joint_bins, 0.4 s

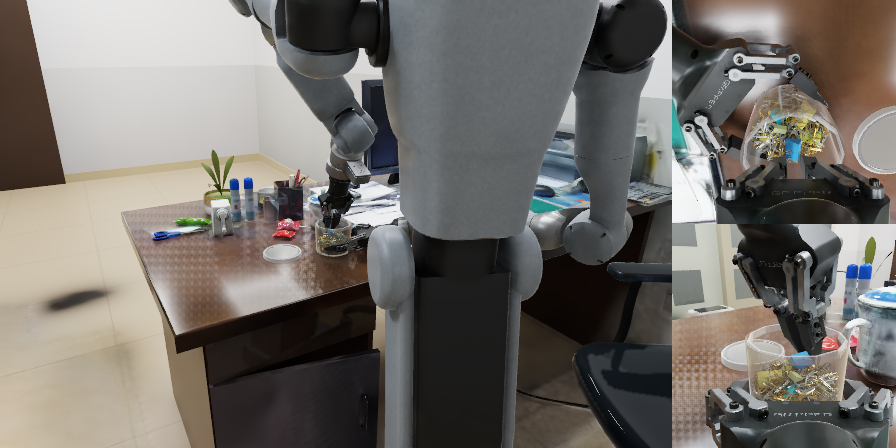R joints -62 79 -6 78 2 3 -37, 418 163 24, 34 91 -24, 94 -35 0, 90. L joints 141 69 -61 -112 3 28 40, 432 162 52, 34 13 -93, -34 94 1, 15. Camera -690 288 498, 93 -12 -36, -13 -99 0

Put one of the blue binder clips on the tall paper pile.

128 128 128 128 128 128 128 124 97 130 111 118 113 118 149 0
